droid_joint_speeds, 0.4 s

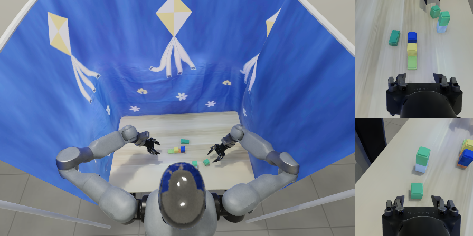R joints 4 30 -69 86 22 14 -67, 369 -238 59, -24 51 -83, 91 42 0, 62. L joints -18 -31 83 -99 -46 18 42, 428 114 107, 2 -56 -83, -100 -3 0, 65. Camera -115 21 1384, 53 -2 -85, -3 -100 1

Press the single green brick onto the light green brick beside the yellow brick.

[-0.12, 0.10, -0.05, 0.00, -0.07, -0.05, 0.18, 0.47, 0.00, 0.00, 0.00, 0.00, 0.00, 0.00, 0.00, 0.35]
